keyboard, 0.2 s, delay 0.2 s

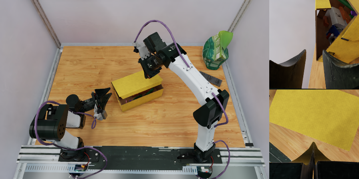R 46 723 492, -42 86 29, 73 13 67, 0. L -144 817 456, 92 -1 40, 14 94 -32, 31. Camera 956, -1 87 50, 100 1 0

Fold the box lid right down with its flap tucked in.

R> a6 f5 w1 i1 q2
